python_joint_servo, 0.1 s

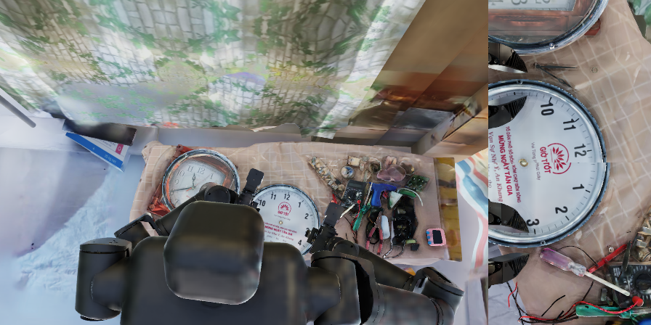R joints 12 -66 45 -117 -101 6 -52, 195 -307 50, 19 -7 -98, -36 -93 0, 30. L joints -18 8 -53 -86 80 58 68, 292 -51 52, 19 -8 -98, -35 -94 0, 34. Camera 2 -45 1420, 32 1 -95, 6 -100 1
right.servo_j([0.215, -1.145, 0.790, -2.043, -1.769, 0.109, -0.912])
right.gripper.move(0.030)
left.servo_j([-0.316, 0.146, -0.922, -1.505, 1.403, 1.004, 1.189])
left.gripper.move(0.034)

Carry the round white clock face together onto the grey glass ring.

right.servo_j([0.208, -1.128, 0.796, -2.021, -1.760, 0.117, -0.904])
right.gripper.move(0.031)
left.servo_j([-0.337, 0.158, -0.964, -1.487, 1.414, 0.963, 1.171])
left.gripper.move(0.033)
